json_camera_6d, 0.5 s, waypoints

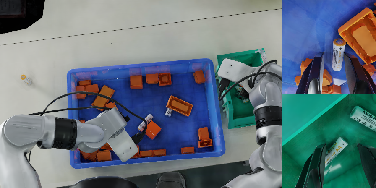R 262 -16 949, -10 11 99, 42 -90 14, 40. L -84 86 922, -12 12 99, -80 57 -17, 24. Camera 932, 0 -26 -97
{"right": {"position": [0.262, -0.016, 0.949], "rotation": [-0.903, -0.429, -0.041, 0.419, -0.897, 0.141], "gripper": 0.040}, "left": {"position": [-0.084, 0.086, 0.922], "rotation": [0.584, 0.811, -0.028, -0.802, 0.572, -0.169], "gripper": 0.024}}

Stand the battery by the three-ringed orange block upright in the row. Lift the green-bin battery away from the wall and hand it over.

{"right": {"position": [0.263, -0.013, 0.953], "rotation": [-0.902, -0.430, -0.040, 0.420, -0.896, 0.146], "gripper": 0.000}, "left": {"position": [-0.084, 0.087, 0.919], "rotation": [0.588, 0.808, -0.031, -0.800, 0.575, -0.171], "gripper": 0.000}}
